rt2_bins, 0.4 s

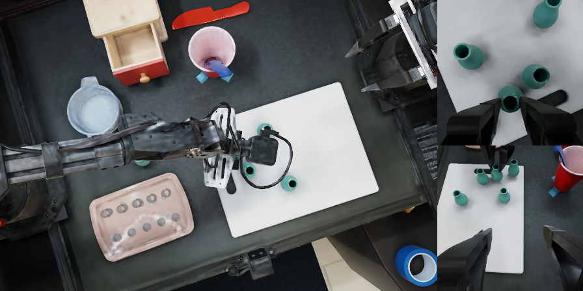R -15 -263 219, -5 76 -65, 100 7 1, 61. L -73 -24 66, -16 -34 -93, -90 43 0, 23. Camera -106 25 753, 8 -3 -100, -32 -95 0

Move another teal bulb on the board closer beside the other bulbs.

0 128 128 128 128 128 128 0 126 128 141 128 128 127 78
